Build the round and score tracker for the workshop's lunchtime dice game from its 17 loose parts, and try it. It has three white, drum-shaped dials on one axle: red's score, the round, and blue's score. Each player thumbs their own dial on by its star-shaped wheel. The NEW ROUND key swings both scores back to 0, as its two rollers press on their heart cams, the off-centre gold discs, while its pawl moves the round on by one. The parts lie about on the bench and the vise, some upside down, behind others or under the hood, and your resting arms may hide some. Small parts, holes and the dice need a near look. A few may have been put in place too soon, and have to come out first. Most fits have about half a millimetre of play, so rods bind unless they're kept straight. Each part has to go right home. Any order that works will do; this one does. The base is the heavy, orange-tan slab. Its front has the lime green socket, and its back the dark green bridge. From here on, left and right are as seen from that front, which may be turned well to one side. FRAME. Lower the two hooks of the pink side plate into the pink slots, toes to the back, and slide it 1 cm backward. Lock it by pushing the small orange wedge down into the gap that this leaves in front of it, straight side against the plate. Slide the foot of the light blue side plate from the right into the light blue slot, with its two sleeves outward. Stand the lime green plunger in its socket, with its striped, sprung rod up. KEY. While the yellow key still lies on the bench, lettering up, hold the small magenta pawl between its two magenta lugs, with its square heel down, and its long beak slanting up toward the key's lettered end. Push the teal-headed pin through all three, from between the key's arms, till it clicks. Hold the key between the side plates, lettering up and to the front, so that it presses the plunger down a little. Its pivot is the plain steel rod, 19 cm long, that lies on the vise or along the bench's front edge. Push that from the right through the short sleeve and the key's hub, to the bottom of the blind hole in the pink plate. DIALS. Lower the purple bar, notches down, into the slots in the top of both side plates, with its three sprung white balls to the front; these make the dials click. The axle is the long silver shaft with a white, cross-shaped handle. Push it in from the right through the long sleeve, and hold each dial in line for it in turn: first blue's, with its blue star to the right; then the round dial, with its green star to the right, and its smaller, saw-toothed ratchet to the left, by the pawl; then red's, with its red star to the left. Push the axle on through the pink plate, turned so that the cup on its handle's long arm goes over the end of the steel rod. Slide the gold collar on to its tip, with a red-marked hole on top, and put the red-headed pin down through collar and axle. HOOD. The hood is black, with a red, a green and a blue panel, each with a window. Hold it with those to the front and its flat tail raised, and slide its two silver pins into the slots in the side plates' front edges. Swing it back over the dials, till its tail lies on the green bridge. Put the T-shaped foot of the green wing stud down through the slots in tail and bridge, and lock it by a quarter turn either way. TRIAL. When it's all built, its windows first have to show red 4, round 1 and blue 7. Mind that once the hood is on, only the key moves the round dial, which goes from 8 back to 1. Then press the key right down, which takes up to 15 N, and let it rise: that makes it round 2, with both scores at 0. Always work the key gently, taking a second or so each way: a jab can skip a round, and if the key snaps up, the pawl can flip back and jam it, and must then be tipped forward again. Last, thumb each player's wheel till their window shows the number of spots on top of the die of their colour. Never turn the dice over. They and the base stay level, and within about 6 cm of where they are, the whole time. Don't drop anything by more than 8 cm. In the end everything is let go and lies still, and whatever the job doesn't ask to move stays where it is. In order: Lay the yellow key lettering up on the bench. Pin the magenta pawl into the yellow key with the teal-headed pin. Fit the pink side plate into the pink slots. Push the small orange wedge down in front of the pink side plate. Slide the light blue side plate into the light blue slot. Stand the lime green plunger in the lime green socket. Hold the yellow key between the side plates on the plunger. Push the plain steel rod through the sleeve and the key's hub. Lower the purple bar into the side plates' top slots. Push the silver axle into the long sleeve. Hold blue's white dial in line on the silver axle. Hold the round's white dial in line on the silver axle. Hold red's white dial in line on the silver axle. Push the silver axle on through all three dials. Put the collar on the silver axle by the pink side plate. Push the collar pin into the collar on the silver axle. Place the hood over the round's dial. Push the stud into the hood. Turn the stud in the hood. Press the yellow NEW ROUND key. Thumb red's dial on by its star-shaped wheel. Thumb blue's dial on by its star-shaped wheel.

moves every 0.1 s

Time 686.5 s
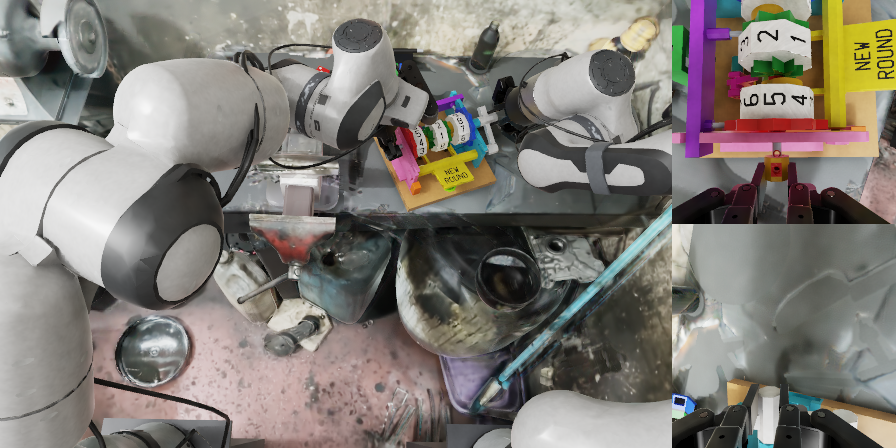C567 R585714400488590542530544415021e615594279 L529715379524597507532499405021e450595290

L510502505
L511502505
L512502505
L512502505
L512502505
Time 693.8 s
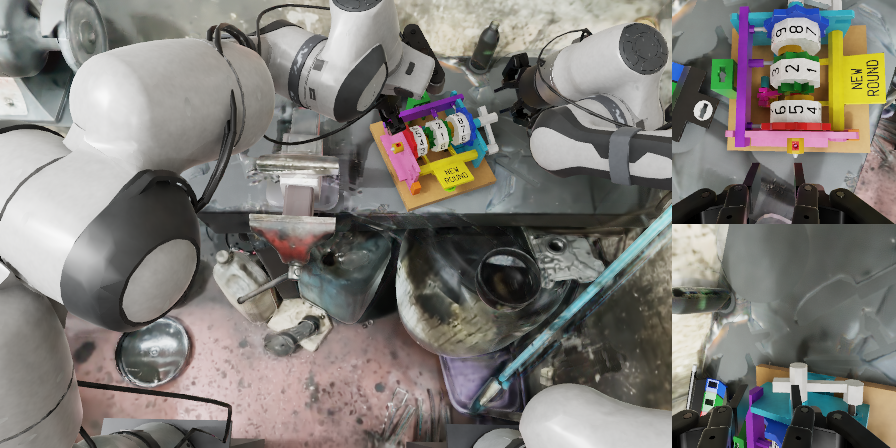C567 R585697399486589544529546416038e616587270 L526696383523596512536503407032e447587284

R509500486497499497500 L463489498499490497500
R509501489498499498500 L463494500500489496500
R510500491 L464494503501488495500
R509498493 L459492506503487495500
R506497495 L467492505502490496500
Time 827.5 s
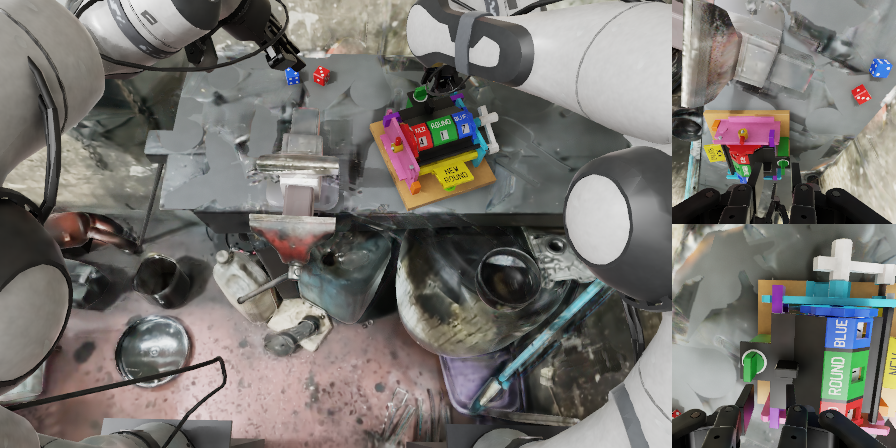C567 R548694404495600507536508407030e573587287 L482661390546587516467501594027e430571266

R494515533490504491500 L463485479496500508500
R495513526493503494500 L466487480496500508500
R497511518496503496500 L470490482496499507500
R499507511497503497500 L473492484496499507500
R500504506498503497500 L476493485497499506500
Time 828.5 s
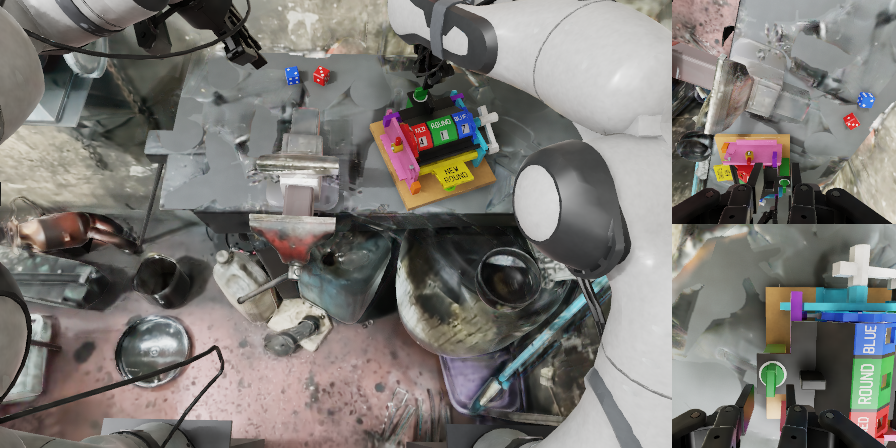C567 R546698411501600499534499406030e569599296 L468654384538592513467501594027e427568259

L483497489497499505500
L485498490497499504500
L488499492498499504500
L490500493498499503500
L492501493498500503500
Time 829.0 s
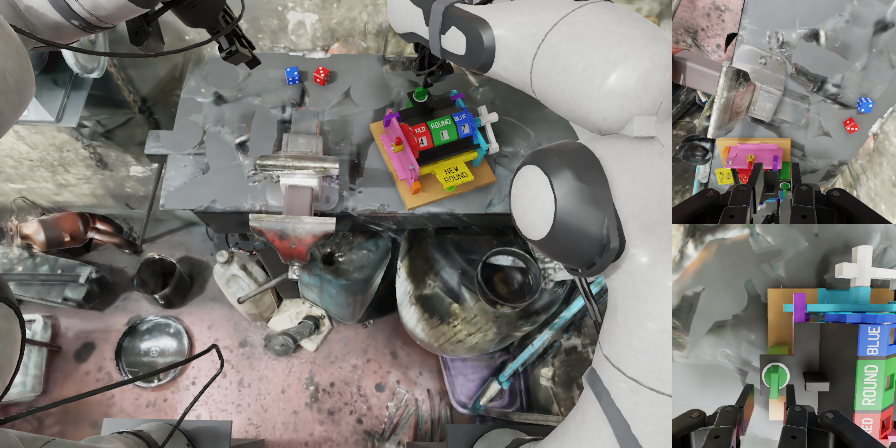C567 R546698412502600499533499406030e569600296 L466653383537592512467501594027e427567258

R500500498 L492501493498500503500
R500500498 L492501494498499503500
R500500498 L493500495
R500500498 L495500496
R500500498 L498500497
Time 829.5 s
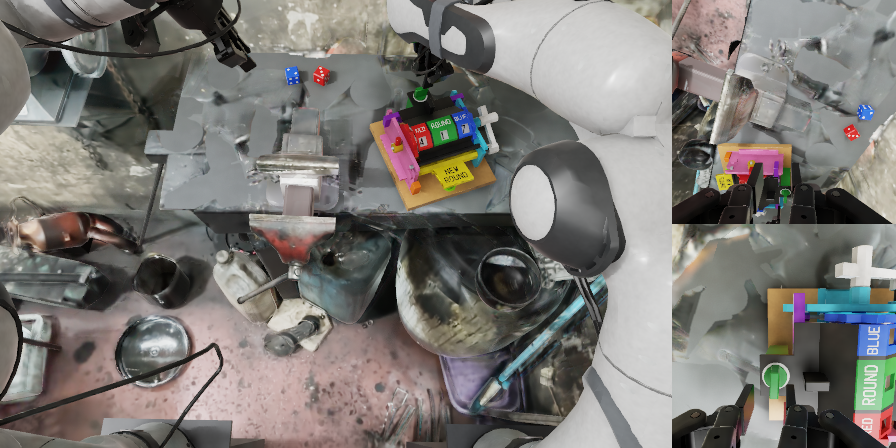C567 R546698412502600499533499406030e569600296 L464653382534593511466502594027e427567258

R500500498
R500500498
R500500498
R500500498
hold
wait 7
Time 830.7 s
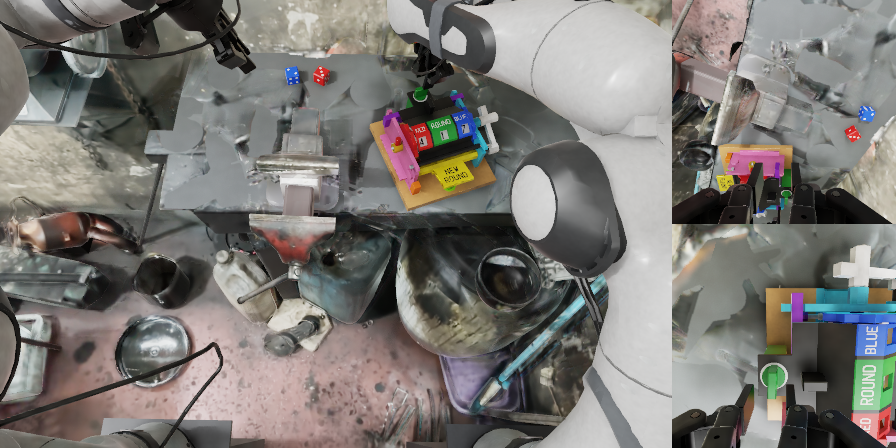C567 R546698411502600499533499406030e569600296 L464653381534593510466502594027e427567257

hold
hold
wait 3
R500505501
R500510501
R499515502
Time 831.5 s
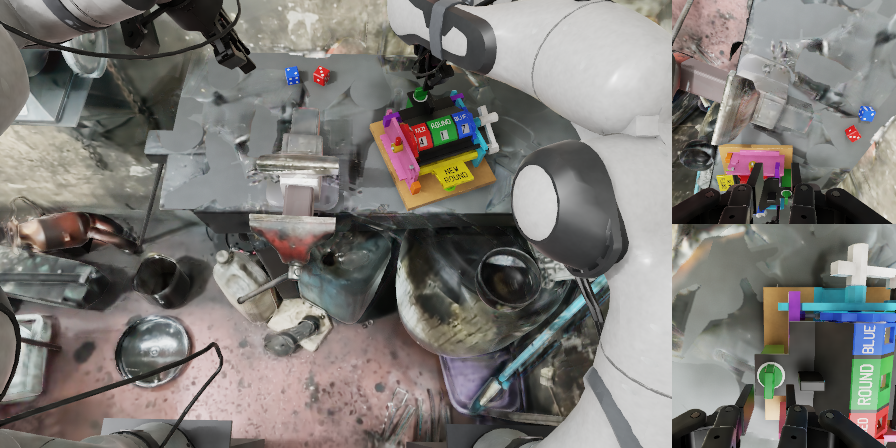C567 R547699410502600498533498406030e569599296 L464653381534593510466502594027e427567257

R499517503501500501500
R499515504
R499515506
R499515506
R498514507
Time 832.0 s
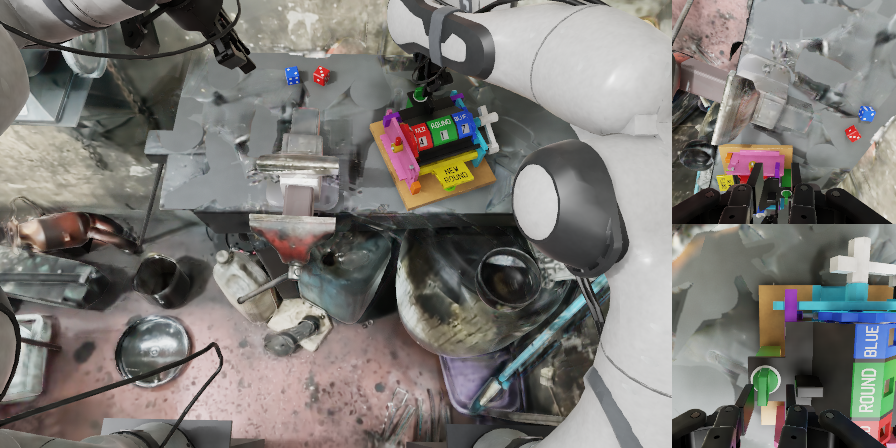C567 R547702409501600498533498406030e569600296 L464653381534593510466502594027e427567257

R498515507
R498515508
R498515508
R499513507
R499511507
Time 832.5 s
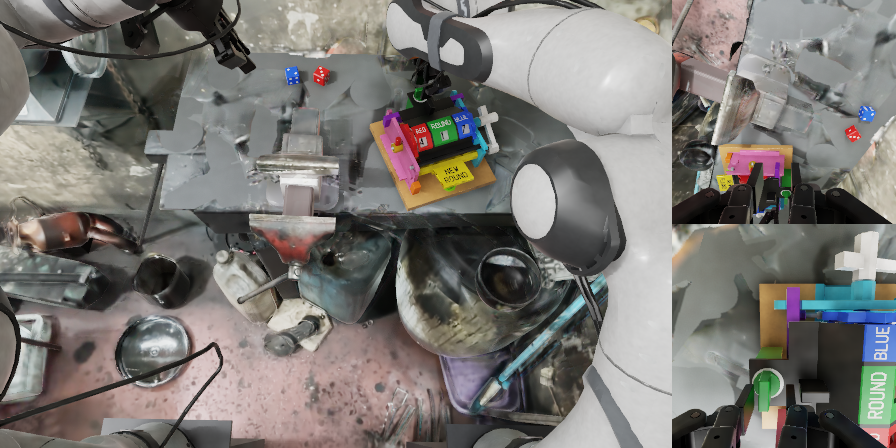C567 R546704410501600499533499406030e569601297 L464653381534593510466502594027e427567257

R499510506
R499509506
R499509505
R499509505
R500508505
R500506504
R500502504
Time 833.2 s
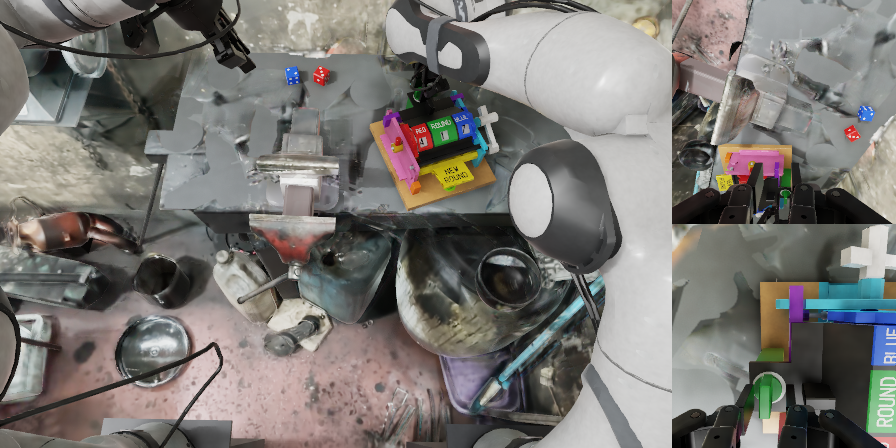C567 R546707410501600499533499406030e569602298 L464653382534593511466502594027e427567257

R500499504
R500497504
R500496503
R500497501
hold
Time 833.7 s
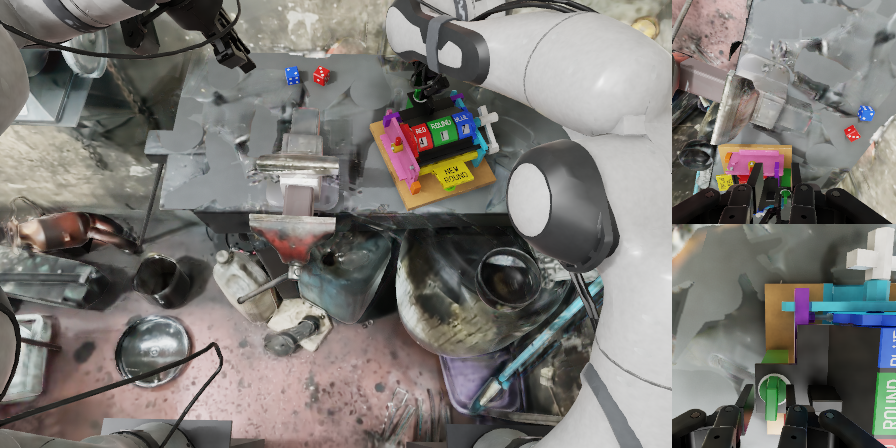C567 R546707412500600500533500406030e569602298 L464653382534593511466502594027e427567257

hold
R500500498
R500500498
R500500498
R500500498
hold
R500499499499500500470
R500499499499500500470
R500499500500500500472
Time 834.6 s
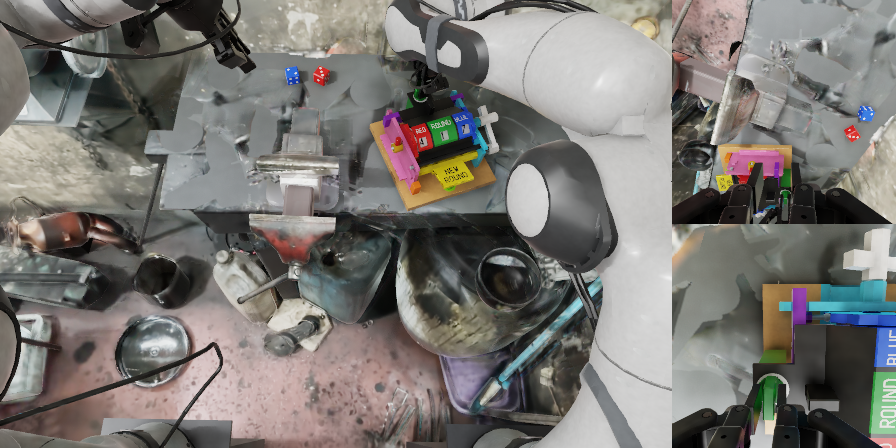C567 R546707411501600499533499406013e569602298 L464653382534593511466502594027e427567258

R500500500500500501483
R500501500500500501491
R499500500500500501491
R499500500500500501491
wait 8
R500501500500492500491
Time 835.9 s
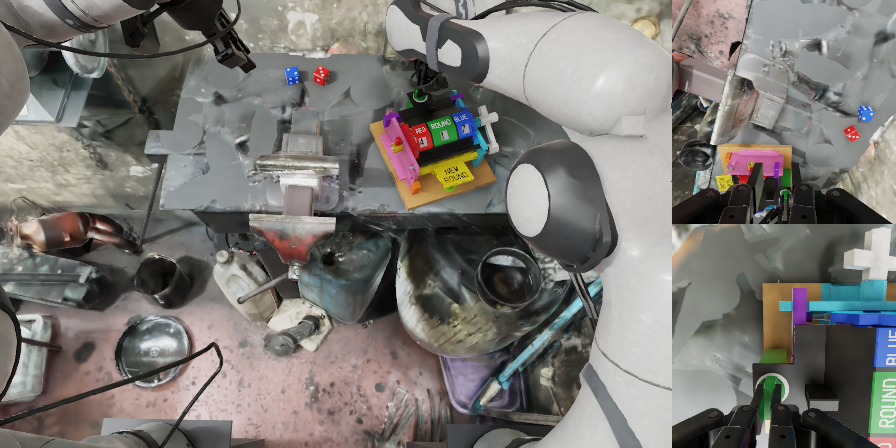C567 R546707411500600499534499406009e569602298 L464653382534593511466502594027e427567258

R500501500500484500491
R500501500500477500491
R500501500500474500491
R499501500500473499491
R499502500500472499491
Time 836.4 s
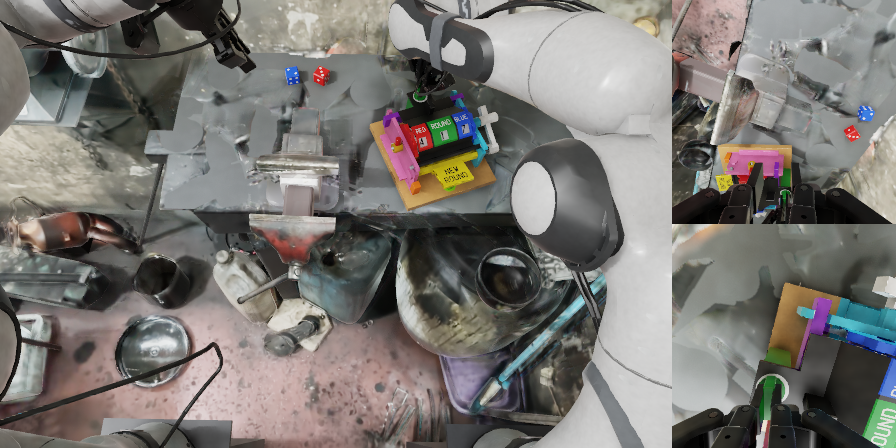C567 R546707411499600499559500419009e570603298 L464653382534593511466502594027e427567258

R499502500500472498491
R499502500500471499491
R499502500500471499491
R499502500500471499491
R499502500500471498491
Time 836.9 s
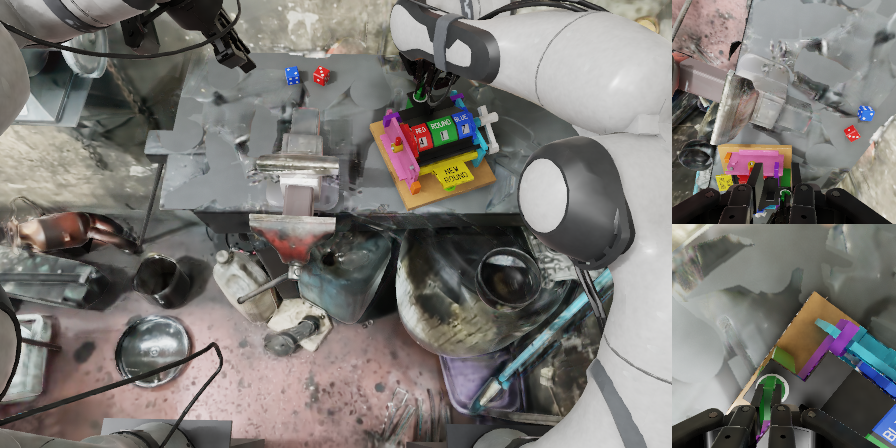C567 R546707411499600500584500445009e572603298 L464653382534593511466502594027e427567258

R499502500500471498491
R499502500500471498491
R499502500500472498491
R499502500500472499491
R499502500500471499491
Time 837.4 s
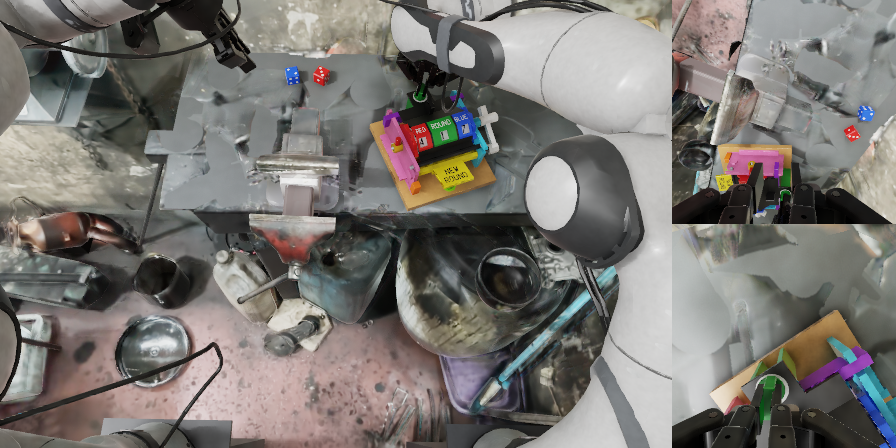C567 R546707411500600500598500478009e573603299 L464653382534593511466502594027e427567258

R499502500500471499491
R499502500500471498491
R499502500500471498491
R499502499500471498491
R499502499500471498491
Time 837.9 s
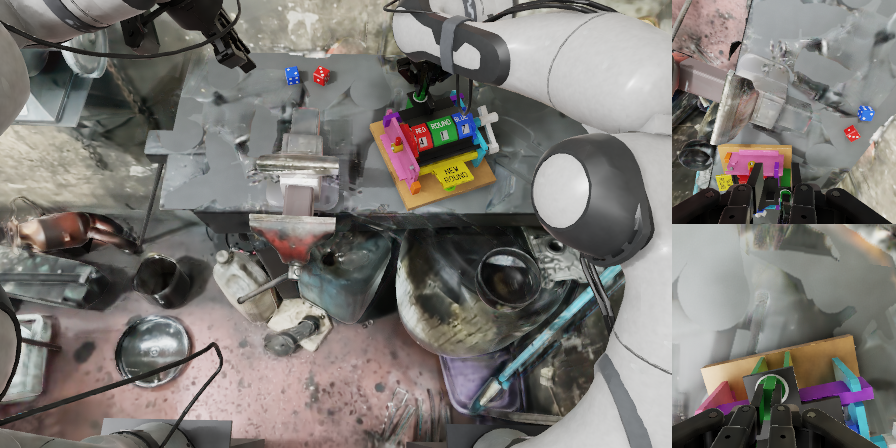C567 R546707411499600500599501515009e575604299 L464653382534593511466502594027e427567258

R499502499500471498491
R499502499500480498491
R499502499500488498491
R499502499500494498491
R499502499500497498491
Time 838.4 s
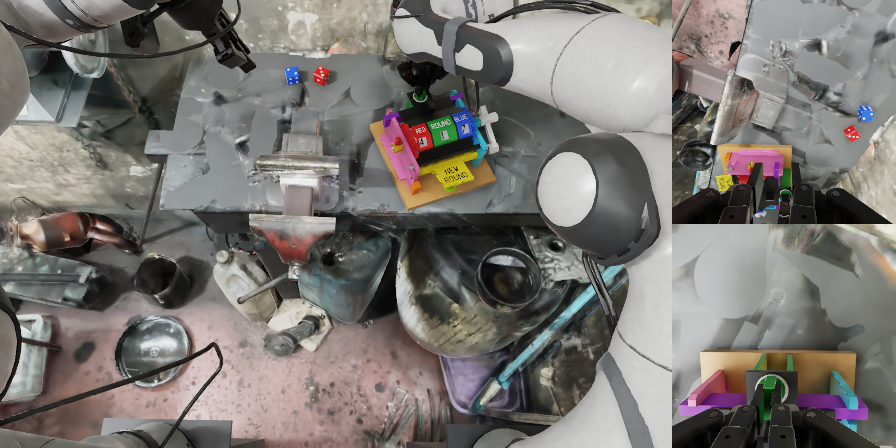C567 R546707411499600501594500534009e576604299 L464653382534593511466502594027e427567258

hold
hold
hold
hold
hold
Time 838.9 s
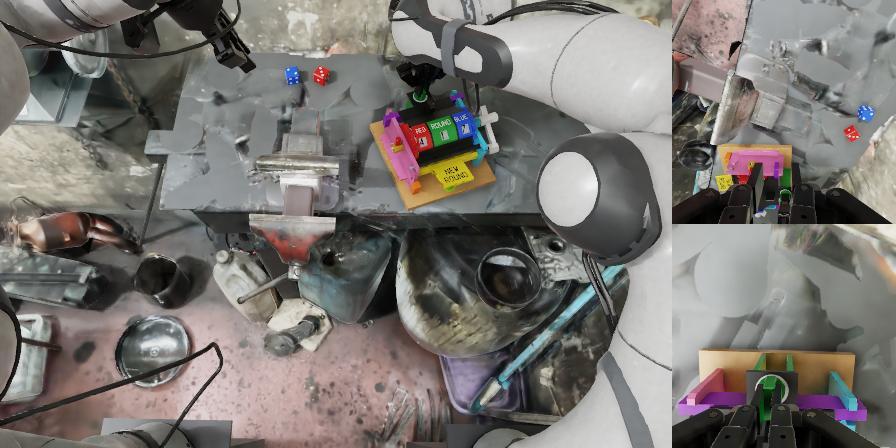C567 R545707411501600501593499536009e576604299 L464653382534593511466502594027e427567258

hold
hold
R499501500499501500517
R499501500499501500517
R499501499500501500517
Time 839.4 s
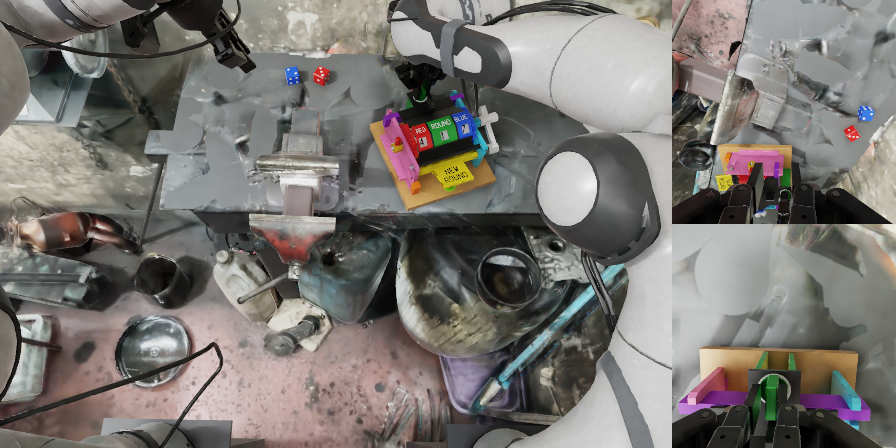C567 R545708410501600499593500536022e576605300 L464653382534593511466502594027e427567258

R501499502501501500507
R502495504
R503493504
R503494503
R502496502
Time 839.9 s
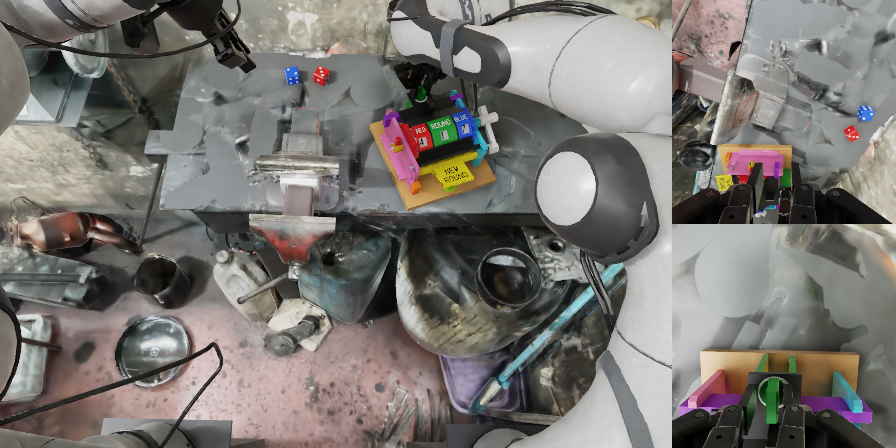C567 R545708411500600500594500535026e576605300 L464653382534593511466502594027e427567258

R502498500
R502498499
R502499499
R502492499
R502485499501499500500
R502477499
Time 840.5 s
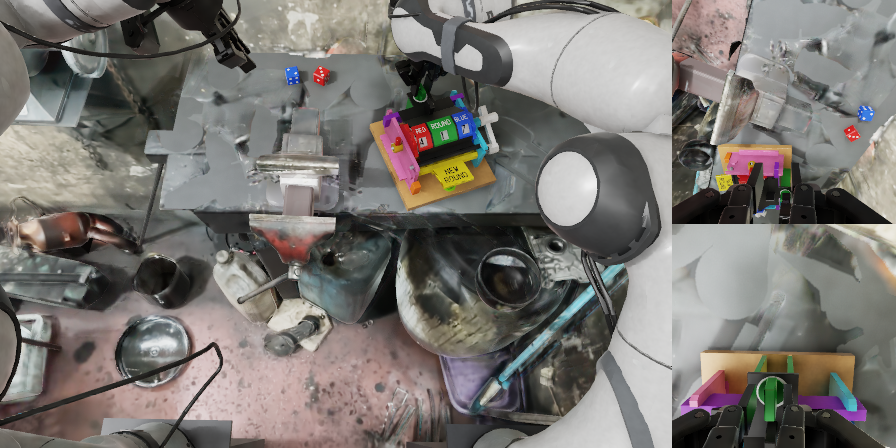C567 R545705411501600501594499535026e576604299 L464653382534593511466502594027e427567258

R501472497
R505466483
R508461469
R512466455497499500500
R514472444496500501500
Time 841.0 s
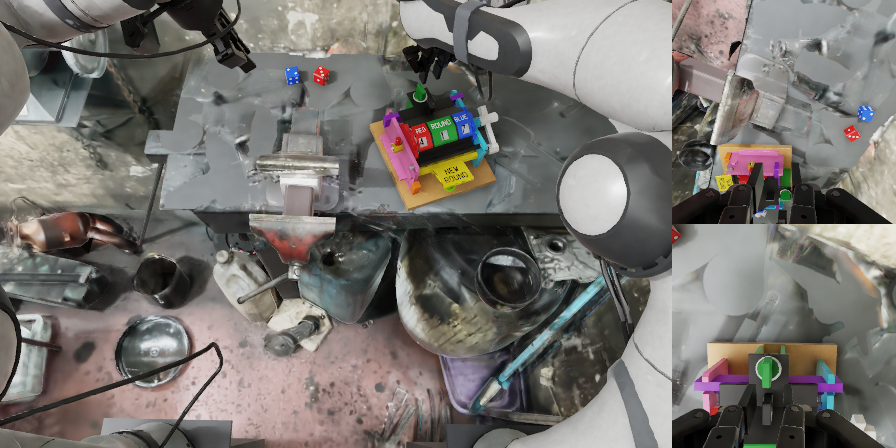C567 R548693408502600504594497534026e577596294 L464653382534593511466502594027e427567258

R513482445496499501500
R513490444497499501474
R512496444499499502474
R510499450499498502477
R511503448500498502487
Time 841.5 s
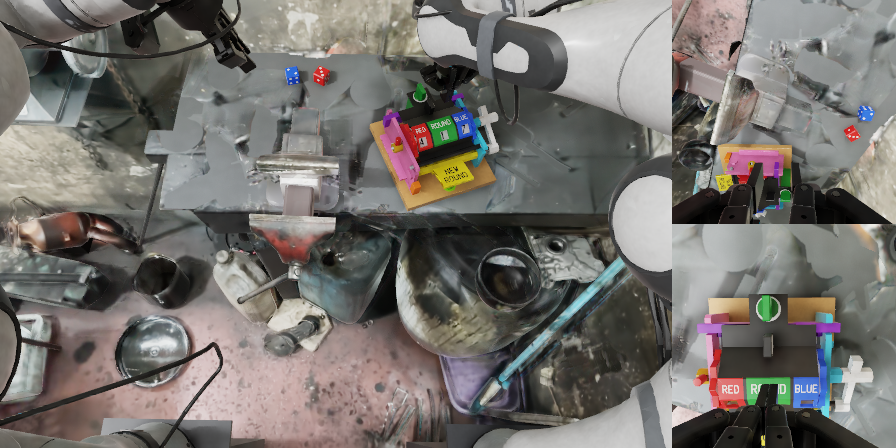C567 R554689392503600501594497533001e580583282 L464653382534593511466502594027e427567258

R512505447500498502500
R510506452500498503500
R510510452500498502500
R510514453501498502500
R508515458501498502500
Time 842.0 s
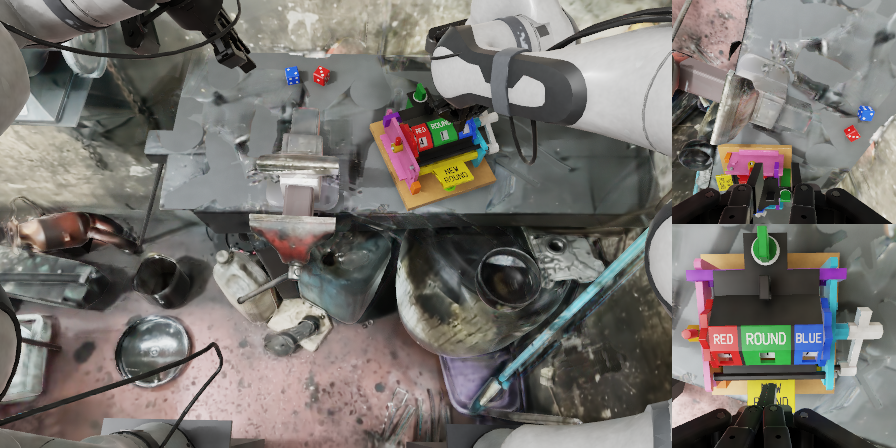C567 R559694377503600500595497532000e580575272 L464653382534593511466502594027e427567258

R507522461501498503500
R506525467501498503500
R504526472501498503500
R502518480500497502500
R500516487501497502500
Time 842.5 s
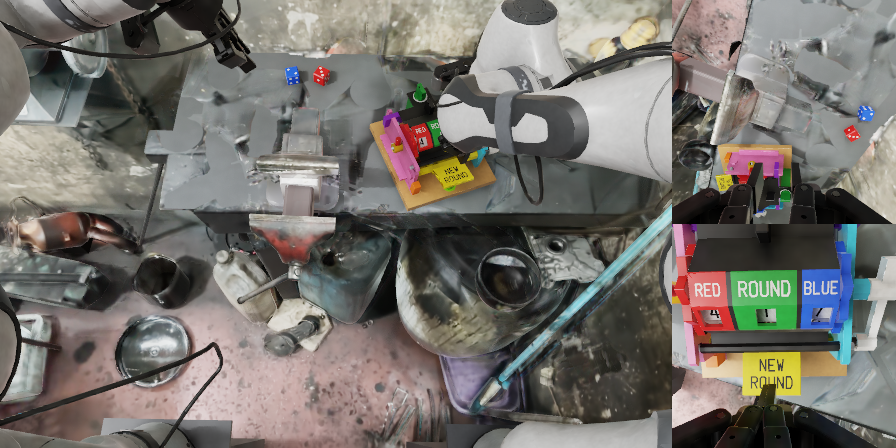C567 R562703367502600500595498532000e581573269 L464653382534593511466502594027e427567258

R499513493501497502500
R500514495501498502500
R500514497
R499513499
R498513500501497501500
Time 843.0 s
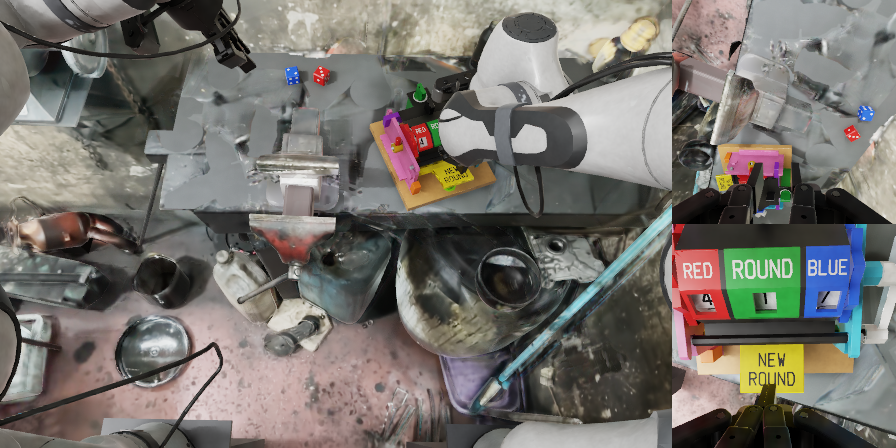C567 R562707364501600500595499531000e581573269 L464653382534593511466502594027e427567258

R498513501501497501500
R498514502501497501500
R498514502
R498512503
R497509503
